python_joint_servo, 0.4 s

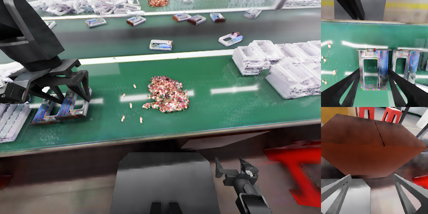R joints 55 7 -8 -116 -3 -1 3, 243 -284 -255, 86 -9 -51, -2 -99 15, 99. L joints 119 -56 -115 131 -34 -74 60, 376 257 37, -24 -5 -97, -15 99 -1, 63. Torso joints 200. Base. Camera 219 25 265, 50 0 -87, 0 -100 0
right.servo_j([0.953, 0.120, -0.143, -2.020, -0.050, -0.015, 0.044])
right.gripper.move(0.099)
left.servo_j([2.083, -0.978, -2.007, 2.280, -0.601, -1.294, 1.048])
left.gripper.move(0.063)
torso.move(0.200)
base.move(0.000, 0.000, 0.000)

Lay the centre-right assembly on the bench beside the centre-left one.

left.servo_j([2.053, -0.978, -2.008, 2.281, -0.601, -1.291, 1.012])
left.gripper.move(0.047)
